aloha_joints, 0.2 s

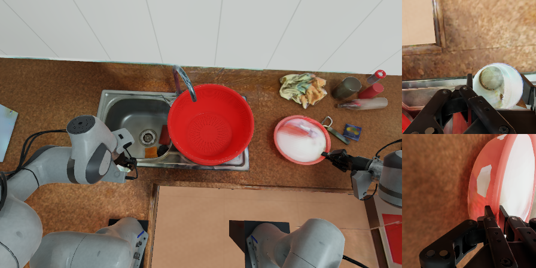R joints 58 -34 -114 -141 19 141 -31, 369 -563 92, 46 54 -70, 48 51 71, 12. L joints -4 -29 6 -169 3 130 2, 271 313 144, -17 0 -99, 8 100 -1, 59. Camera 154 2 950, 32 0 -95, 4 -100 1
[-0.068, -0.508, 0.100, -2.942, 0.045, 2.266, 0.041, 0.67, 1.012, -0.595, -1.986, -2.466, 0.332, 2.464, -0.549, 0.13]

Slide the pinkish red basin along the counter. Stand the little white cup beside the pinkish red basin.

[-0.143, -0.501, 0.031, -2.878, 0.001, 2.191, -0.023, 0.21, 1.003, -0.611, -1.978, -2.510, 0.352, 2.543, -0.574, 0.01]
